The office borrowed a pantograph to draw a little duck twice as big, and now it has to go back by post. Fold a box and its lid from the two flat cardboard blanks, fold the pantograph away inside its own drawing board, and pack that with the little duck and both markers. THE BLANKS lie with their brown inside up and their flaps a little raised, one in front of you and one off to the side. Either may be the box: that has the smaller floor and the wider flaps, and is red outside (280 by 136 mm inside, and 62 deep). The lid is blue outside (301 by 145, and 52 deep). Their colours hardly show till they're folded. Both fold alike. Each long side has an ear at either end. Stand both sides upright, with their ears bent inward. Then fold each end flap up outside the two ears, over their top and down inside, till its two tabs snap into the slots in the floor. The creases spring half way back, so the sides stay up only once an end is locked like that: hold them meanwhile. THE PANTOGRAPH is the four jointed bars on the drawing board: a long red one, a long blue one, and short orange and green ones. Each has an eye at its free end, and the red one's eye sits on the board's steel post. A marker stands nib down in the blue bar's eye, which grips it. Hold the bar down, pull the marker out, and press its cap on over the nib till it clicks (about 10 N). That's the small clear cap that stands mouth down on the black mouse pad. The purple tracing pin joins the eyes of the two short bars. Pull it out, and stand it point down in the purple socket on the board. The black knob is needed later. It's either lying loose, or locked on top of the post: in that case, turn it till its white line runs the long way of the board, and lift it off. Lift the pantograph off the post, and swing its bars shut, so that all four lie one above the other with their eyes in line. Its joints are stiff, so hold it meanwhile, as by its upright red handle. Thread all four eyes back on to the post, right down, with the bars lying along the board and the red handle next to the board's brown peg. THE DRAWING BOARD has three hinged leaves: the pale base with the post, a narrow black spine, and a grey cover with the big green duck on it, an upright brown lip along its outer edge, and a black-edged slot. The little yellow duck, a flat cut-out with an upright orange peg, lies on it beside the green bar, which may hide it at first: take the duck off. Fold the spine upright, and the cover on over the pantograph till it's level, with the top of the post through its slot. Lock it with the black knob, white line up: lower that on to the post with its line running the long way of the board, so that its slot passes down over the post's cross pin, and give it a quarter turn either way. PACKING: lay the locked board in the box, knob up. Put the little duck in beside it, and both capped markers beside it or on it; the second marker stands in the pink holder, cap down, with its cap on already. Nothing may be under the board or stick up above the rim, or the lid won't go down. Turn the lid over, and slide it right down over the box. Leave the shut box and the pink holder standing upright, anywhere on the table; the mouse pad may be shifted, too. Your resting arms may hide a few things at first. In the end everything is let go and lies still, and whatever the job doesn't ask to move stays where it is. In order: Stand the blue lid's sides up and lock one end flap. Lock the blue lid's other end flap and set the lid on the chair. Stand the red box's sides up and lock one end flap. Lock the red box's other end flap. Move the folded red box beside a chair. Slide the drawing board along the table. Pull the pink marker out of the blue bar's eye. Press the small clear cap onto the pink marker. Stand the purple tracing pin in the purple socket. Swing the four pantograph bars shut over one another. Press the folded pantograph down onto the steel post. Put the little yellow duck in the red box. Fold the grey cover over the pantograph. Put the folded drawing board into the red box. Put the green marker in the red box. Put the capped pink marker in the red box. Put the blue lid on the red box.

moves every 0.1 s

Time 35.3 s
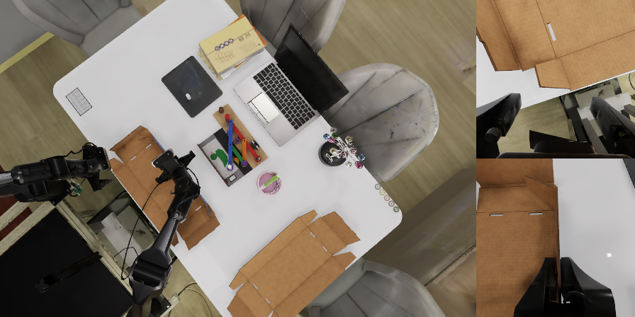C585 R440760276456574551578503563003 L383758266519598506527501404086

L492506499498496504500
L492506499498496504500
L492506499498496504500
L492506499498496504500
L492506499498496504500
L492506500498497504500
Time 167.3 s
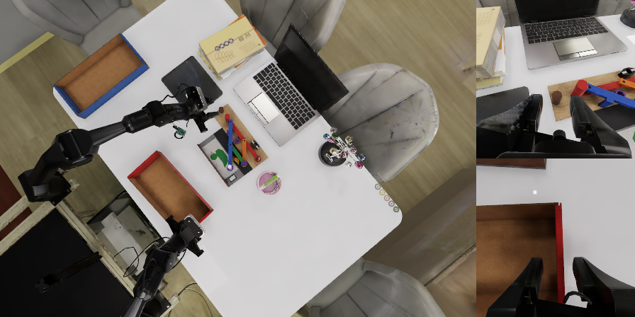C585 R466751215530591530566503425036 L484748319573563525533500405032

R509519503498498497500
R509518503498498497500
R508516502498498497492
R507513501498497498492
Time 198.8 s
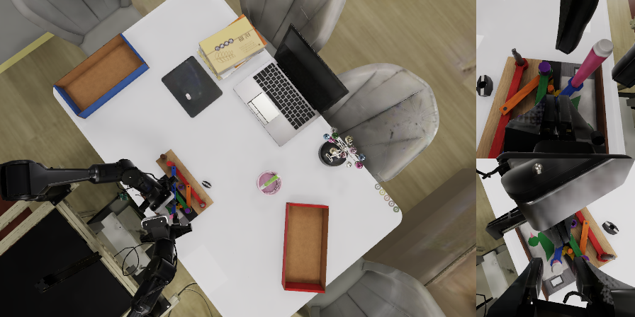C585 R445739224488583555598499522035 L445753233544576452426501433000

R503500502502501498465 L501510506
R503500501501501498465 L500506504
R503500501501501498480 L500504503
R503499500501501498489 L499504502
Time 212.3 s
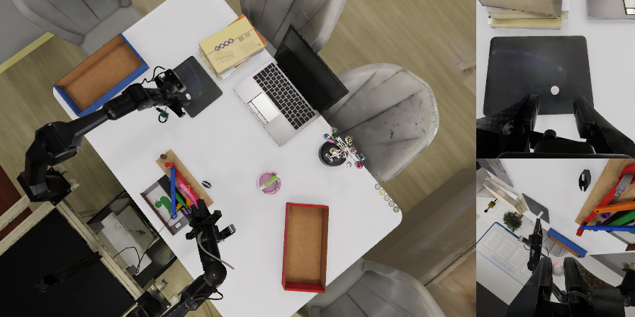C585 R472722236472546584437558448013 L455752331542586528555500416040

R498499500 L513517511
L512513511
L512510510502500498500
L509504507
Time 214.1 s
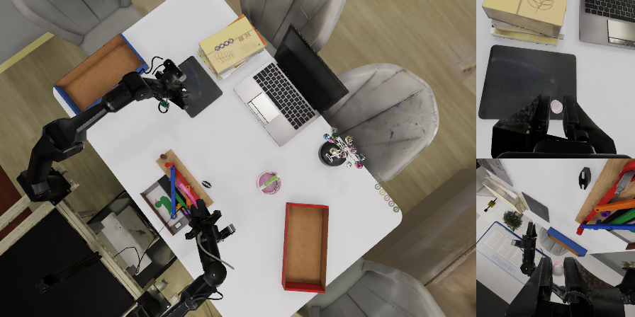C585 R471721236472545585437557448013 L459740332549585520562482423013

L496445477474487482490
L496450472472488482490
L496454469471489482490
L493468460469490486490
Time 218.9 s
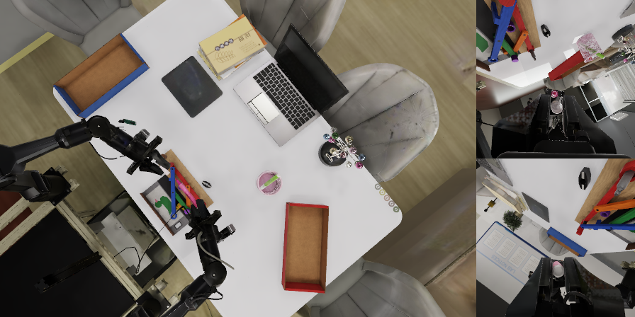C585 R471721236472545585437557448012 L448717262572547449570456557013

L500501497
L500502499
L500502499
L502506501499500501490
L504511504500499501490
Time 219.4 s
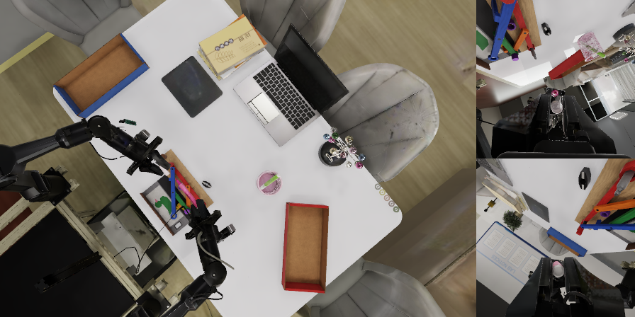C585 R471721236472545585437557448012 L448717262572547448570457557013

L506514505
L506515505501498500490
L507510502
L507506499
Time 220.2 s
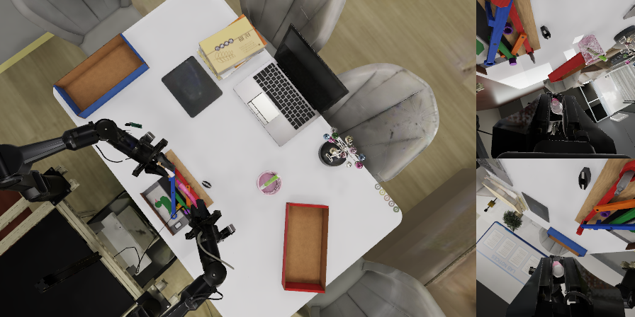C585 R471721236472545585437557448012 L451721260572547449569456557013

L508501496
L508501496
L506500498
L504499500
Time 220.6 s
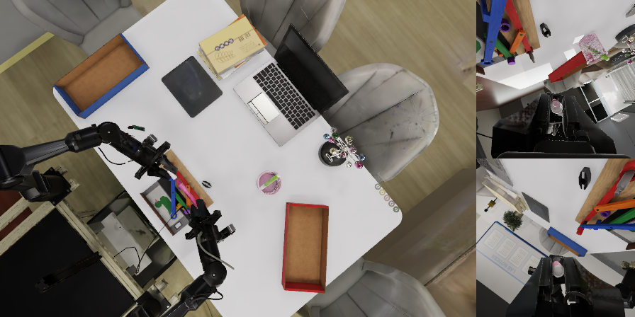C585 R471721236472545585437557448012 L453721259572548449570456557013

L505499499
L507499496
L509499494
L510499493
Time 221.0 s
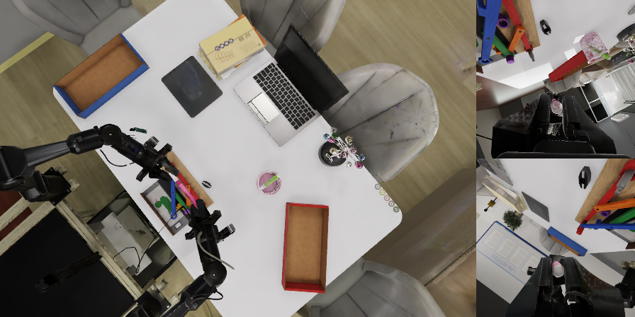C585 R471721236471545585437557448012 L454721257571548449570456556013

L510499494
L510499494
R495499502501498501490 L510498489
R490497503501497502490 L509496484498501499490
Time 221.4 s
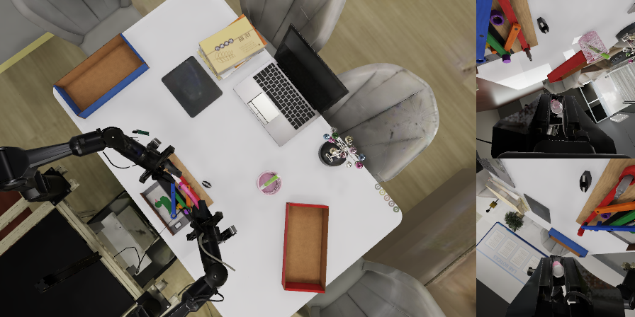C585 R473721236473545585436558449012 L457721256572548450569455557013

R483495506502495504490 L508494477496503499490
R477493508503493505490 L507491470494505499490
R473490508504492507490 L504489469493506499490
R466487510505490508490 L503487462491507499490
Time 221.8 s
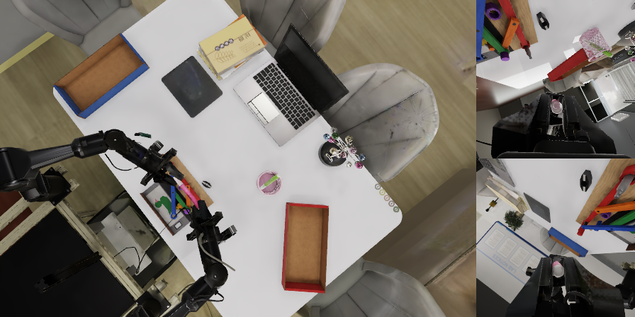C585 R472721236472544585437558449012 L458721253572547449569456557013

R461486512505488510490 L502485458490509499490
R456484513506486511490 L501484454489510498490
R452482513506485512490 L500482450488511498490
R448481514507484513490 L499480446487512498490
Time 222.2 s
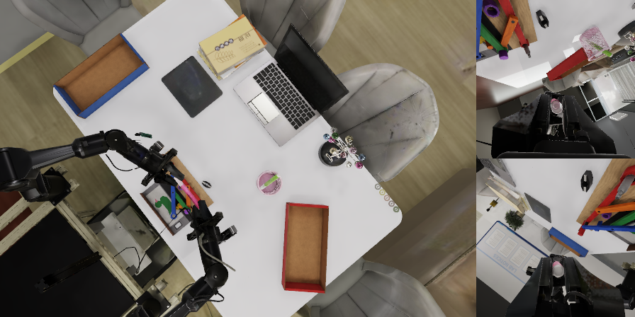C585 R473721236473544586437559450012 L458721253572546449569456558013

R448481514507484513490 L499481447488512498490
R448482514506484513490 L498482447488512498490
R448482514506484513490 L498482447489513498490
R447482513506484513490 L498482447489513499490
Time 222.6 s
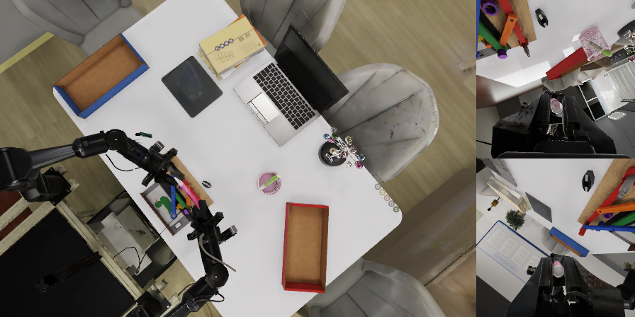C585 R473721236473543586437559450012 L459720253573546449569456558013

R459488510504487509490 L498487459492509499490
R469492508502490507490 L499490469495507500490
R474494507501492506490 L499492475497505500490
R478496506500494505490 L498493481498504500490
R482497505500495504490 L498494486499503500490
R485498505500496503490 L497495489500502500490
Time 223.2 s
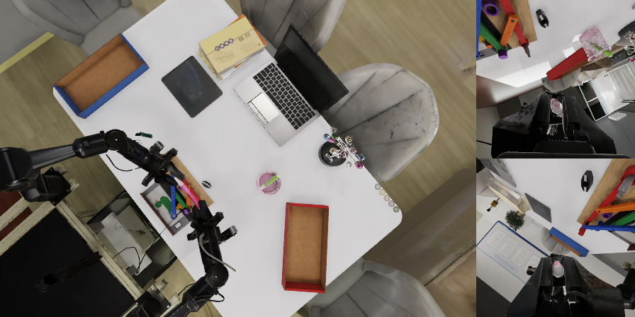C585 R473721236473544586436558450012 L459721253572546449569457558013

R488499504500497502490 L497495492
R489499504499497502490 L497495494500501500490
R492500503499498501490 L497496496501501500490
R495501503499499501490 L497497499502500500490
R497502502499500500490 L498498501
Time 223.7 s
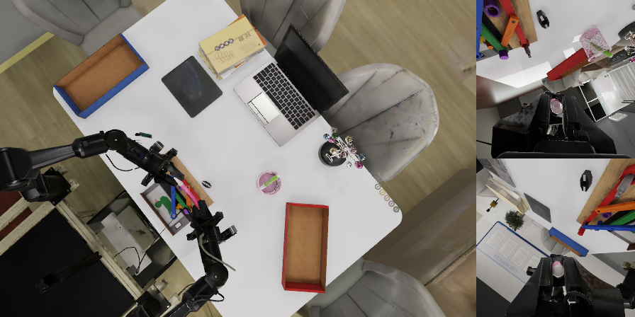C585 R473721236472544585436558449012 L458721253572547449569456558013

R500503501498501499490 L498498504503499500490
R500503501 L498498503503499500490
R500502501 L498498503
R500502501 L499497503
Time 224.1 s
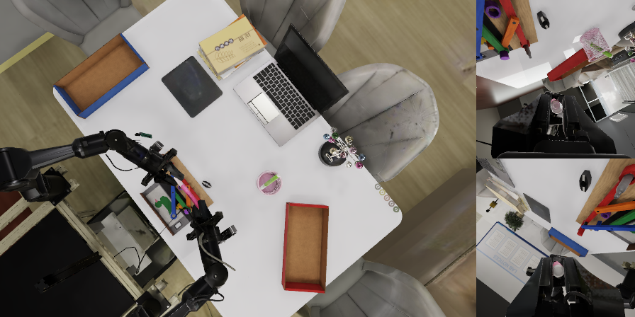C585 R473721236472545585436557449012 L458721253572547449569457557013

R500502501 L499498503
L499497503
R500502501 L499497503
L499497503
L499497503
L499497503
L499497502
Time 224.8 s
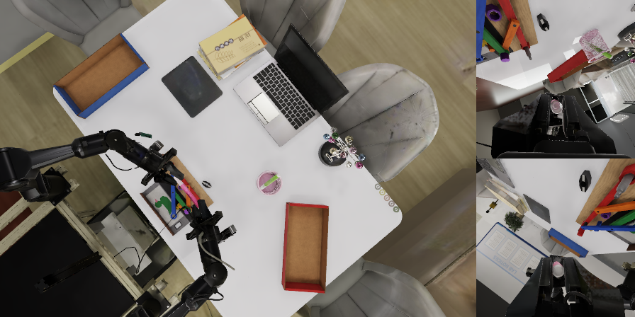C585 R472722236473545585436557449012 L458721254572548450569456557013

L499497501
L499497501
L500497501
L500497501
L500496501500499499514
L500496501500499499495
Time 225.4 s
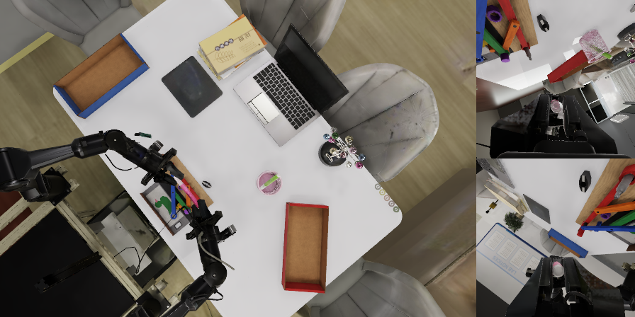C585 R472722236473546585436558449012 L458721254572548450569456557015

L500496501500499499495
R500497500 L500498501500499499495
R499497500 L500497501500499499495
R499498500 L500497501500499499495
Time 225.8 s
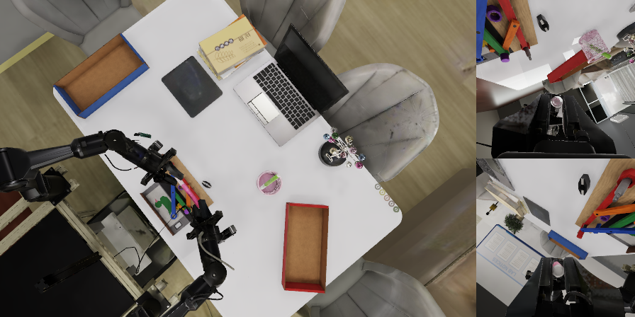C585 R473722236474546585436557449012 L458721254572548450569456557013

R498498500 L500497501500499499495
R498497501 L500497501500499499514
R498498500 L500497501500500499495
R499497500 L498497503500500499495
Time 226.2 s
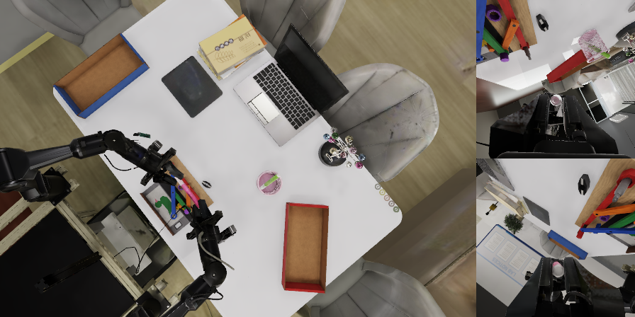C585 R473723236474547585436557449012 L458721254572548450569455557014

R499497500 L496498505500500500495
R498497500 L495499507500500500495
R498497500 L493499507500500500495
R498497500 L491500510500501500495
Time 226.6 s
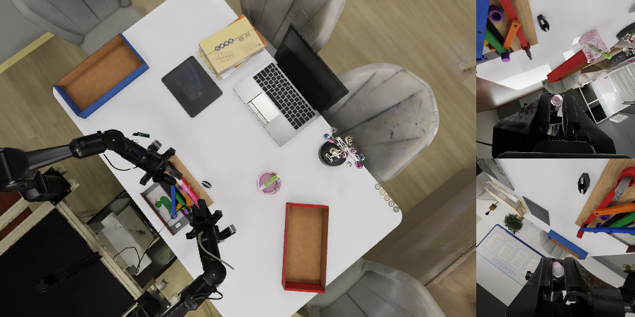C585 R472723237474547584436557448012 L457721254572548450569456557012

R499498500 L490501513500501500514
R501498499 L490501515500501500495
R502498499 L492501514501500500495
R501498499 L493502508501501500495
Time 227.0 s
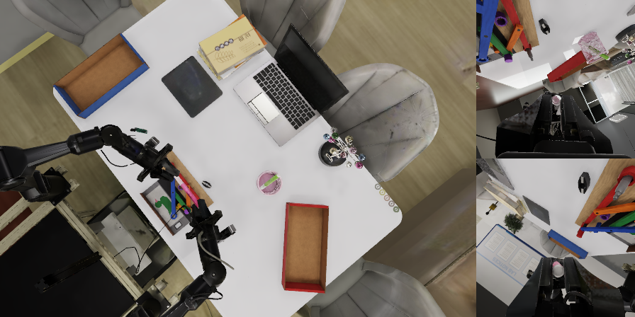C585 R472722236474546585436557449012 L455720257572548449569457558009

L493502509501500500495
L492503510501501500495
R499498500 L492503509
R499498500 L493503506
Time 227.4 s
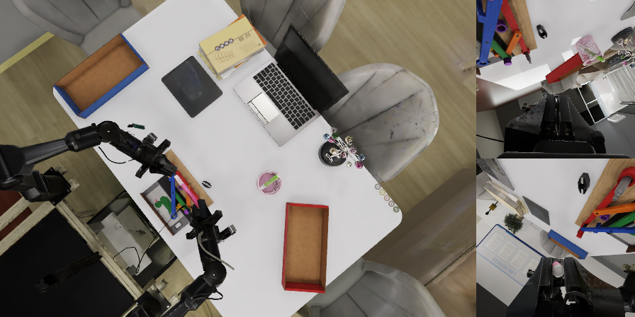C585 R472722236474546585436557449012 L454720261573548451568456558000

R500498500 L494503502
L495503500
L496503499
R499498500 L496503499
R499498500 L496503499
L496502500
L496502500
L496502500
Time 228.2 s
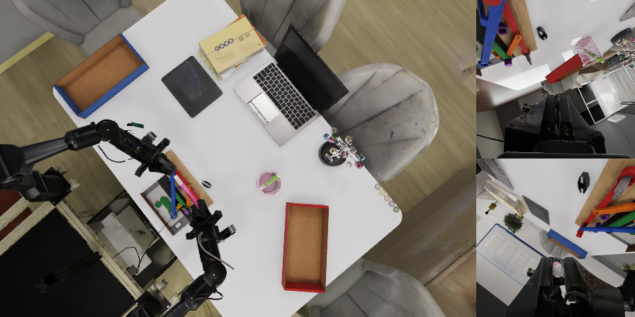C585 R472722236473546584436557448012 L453721261573548451568456558000

L496502500
L496502499
L497502499
L497502499
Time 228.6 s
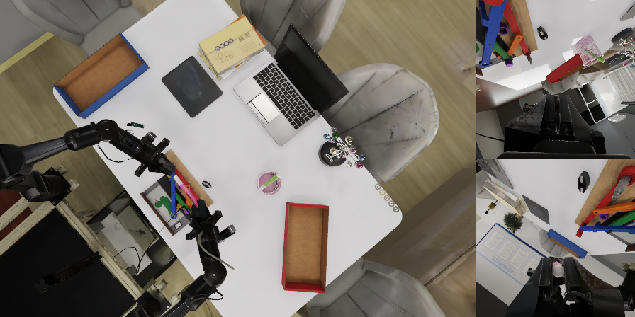C585 R472722236473546584436557448012 L453721261573548450569456558000

L498502500
L498502500
L498502500
L498502500
L498502500
L498502500
L499502500
hold
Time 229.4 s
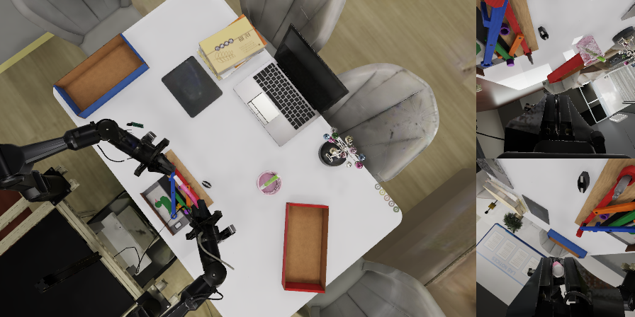C585 R472722236473546584436557448012 L452721261572548450569456557000

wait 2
R504500494498501501508 L496501503499500501515
R508500487495503503500 L492502506499501501515
R518502471489508507500 L490502508499501501524
R526503458484513509500 L490501510500501500516
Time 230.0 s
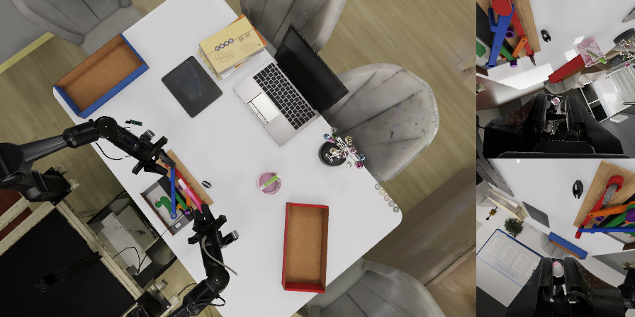C585 R476722231475550583431551448013 L450721263571548449570457557026

R532505449481517510500 L493501507503502499508
R534506446480518511500 L496501504507504498500
R534507445481519510500 L497504501514509498500
R534508445483520509500 L497507501520512497500
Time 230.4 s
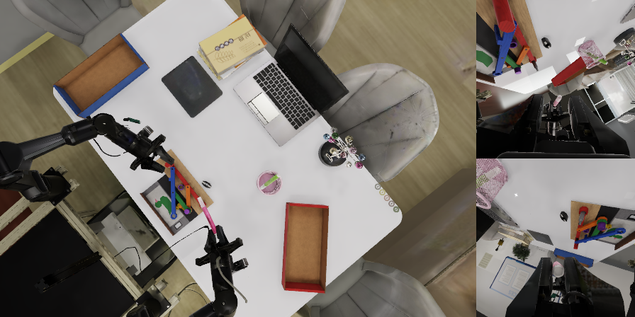C585 R487723213484563576417533455013 L448723265569552450572451549030

R535508445485522507500 L497508501524515496500
R536508445487523505500 L497511500526516496500
R531517453485522507500 L498511501526517496500
R525525461482520511500 L499511503526517495500
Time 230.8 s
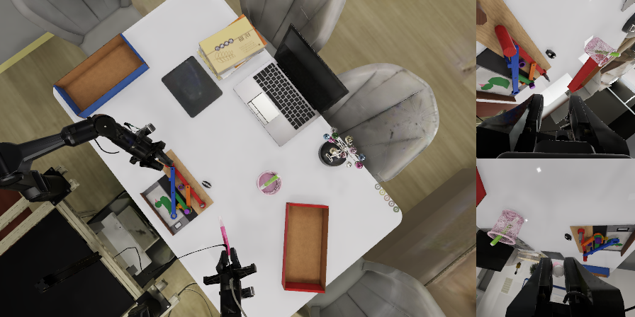C585 R497725197495573568407521471013 L446726265562562452577439520030

R520539470481520512500 L500511505526517495500
R519552474480521512500 L500512506526517495500
R517563477481523510500 L501512507527517495500
R515570478482524508500 L502513508527517495500
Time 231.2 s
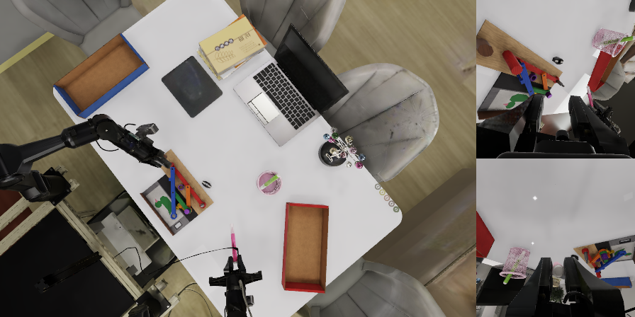C585 R501738190498583555401505490013 L444729266555571457574434487030

R510560484487516505500 L503512508527518495506
R506548490492509502500 L503511509527518494506
R504537491495504500500 L503511510527518494505
R503533490496502499500 L503511510527518494500
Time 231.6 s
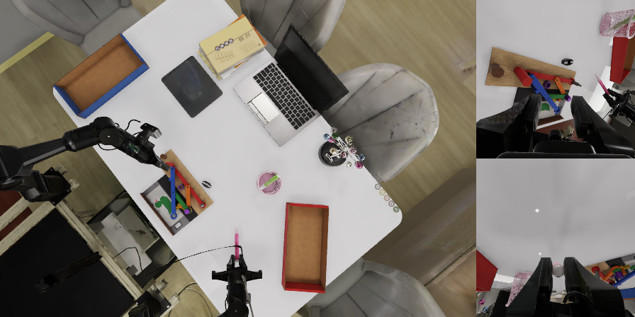C585 R502750188499587550400500499013 L442732266549579463565439455036

R502532488496501499500 L503510510527519494500
R502532487496501499500 L503509510527520494500
R501531487496501499500 L503509510527520494500
R500532488496501500500 L503509511527520494500
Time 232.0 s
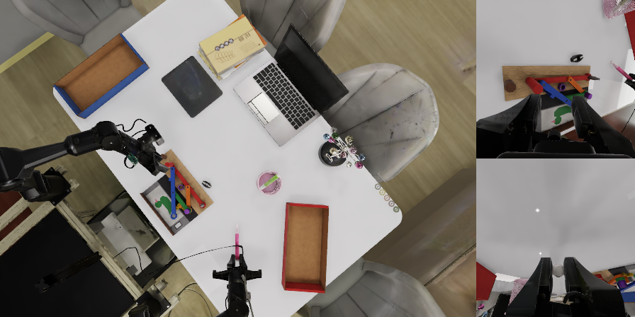C585 R503756186500586551400500499013 L441736267544585471549450428036

R499533488495500500500 L503508511527520494500
R499532489495500500500 L503508511527521494500
R498527489495500500500 L504507511527522494500
R497522490495500500500 L504506511527522494500
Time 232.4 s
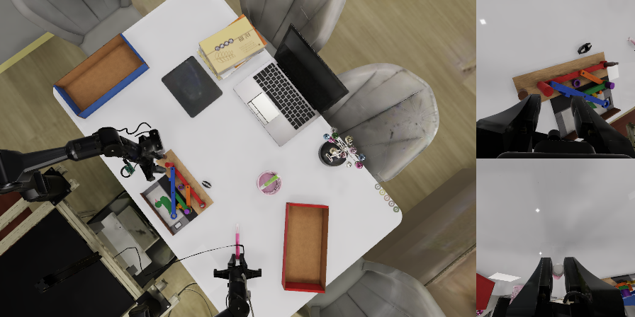C585 R503761186500586551400501499012 L439740268540589480527468409036

R497517490495500500518 L504506510525522494500
R497515490495500500518 L504505509524522494500
R497503489495500500511 L503505507523523495500
R498491487495499500500 L503505506523523495500
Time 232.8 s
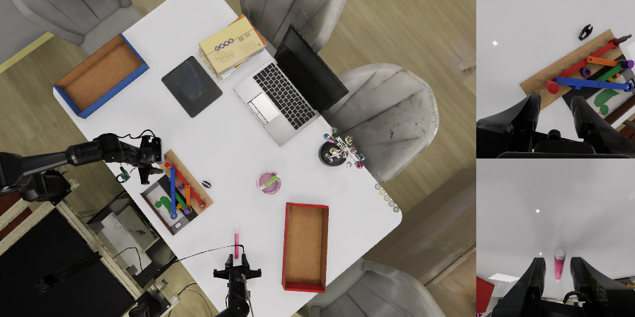C585 R503761185500586551400500500030 L437743267537592487502485401036

R498475484495496499500 L504503505519518495500
R498461482494493497500 L505501505515514495500
R497463487493487495500 L508499506511508495500
R494471492491482494500 L509497507508504494500
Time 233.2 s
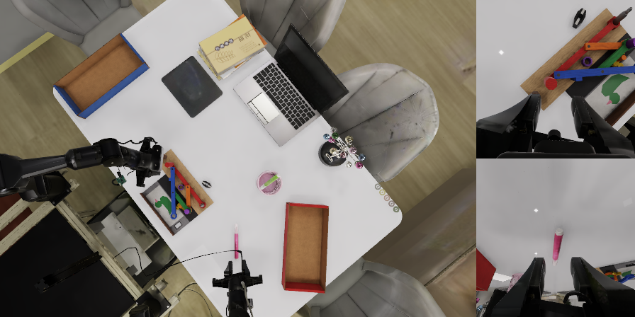C585 R503749182498587549401503490030 L435744266535593490487494401036

R495486494492487496500 L510496508507502494500
R497497494494492497500 L510496509506501494500
R499503495495497498500 L511496508506501494500
R501505495496498498500 L511496508506500494500
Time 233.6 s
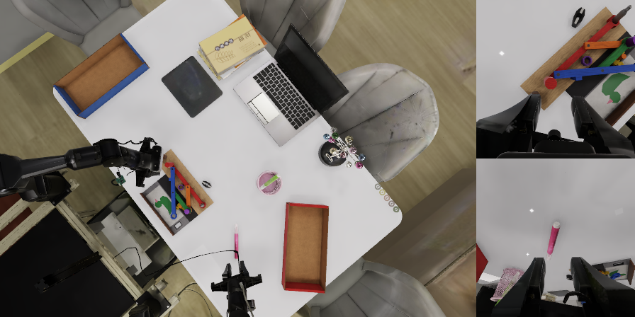C585 R501745182495588547402504482030 L435744266535593490486494401036

R502505495496499498500 L511496509506500494500
R502505495496499498500 L511496509506500494500
R502505495496499498500 L511496508506500495500
R501505495496499498500 L511496508506500495500
R501506495496499498500 L510496508506500495500
R501506495496499498500 L511496508506500494500
R502506495496499498500 L511496508506500494500
R502506495496499498500 L511496508506500495500
R501505495496499498500 L511496508506500495500
R499497497494492495500 L510496508506500495500
R497488499492485492500 L511496508505500494500
R496482501492481489500 L511496508505500494500
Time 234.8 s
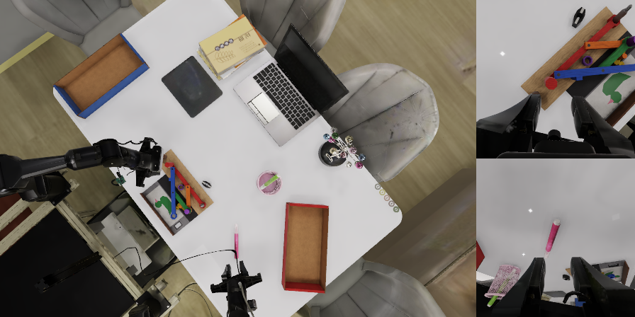C585 R501742183495589545404508473030 L435744266535593490486495401036

R495481502493479488500 L510496508505500495500
R495484502494480486500 L511496508505500495500
R496486503494481485500 L511496508505500495500
R496491505494482483500 L510496508505500494500
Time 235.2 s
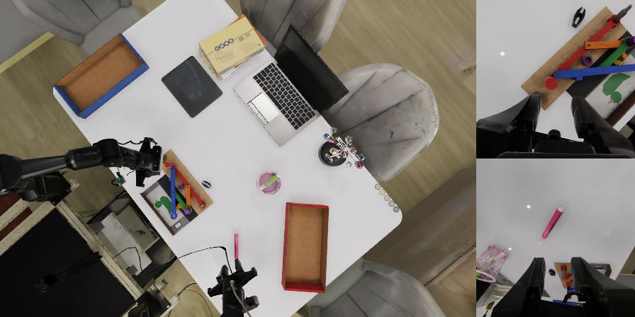C585 R498735185496591541414518453030 L435744266535593490486495401036

R497495507495482483500 L511496508505500494500
R494499510493481485500 L511496508505500495500
R490503512492480488500 L511496508505500495500
R488506513490479489500 L511496508505500495500
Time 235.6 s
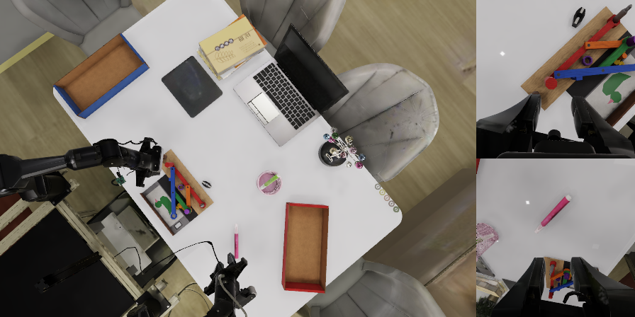C585 R493732190497593538429525434030 L435744266535593490486495401036

R488506514490479489500 L511496508505500494500
R489505515491479488500 L511496508505500494500
R491504516492479487500 L511496508505500495500
R492503518492479486505 L511496508505500495500
